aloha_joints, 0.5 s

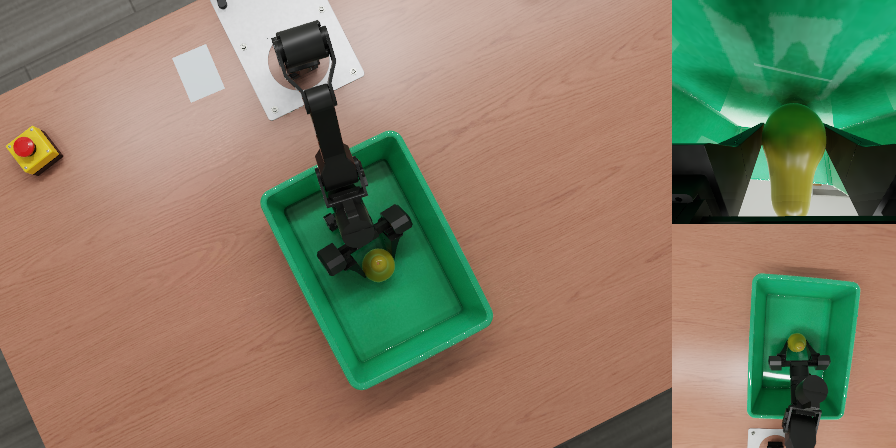R joints -9 106 47 17 -8 167, 447 -47 36, 75 2 -67, -9 99 -8, 58. Camera 427 -119 1401, -6 3 -100, 45 90 0
[-0.157, 1.857, 0.820, 0.302, -0.136, 2.916, 0.67]

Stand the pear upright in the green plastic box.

[-0.157, 1.863, 0.818, 0.303, -0.135, 2.916, 1.00]
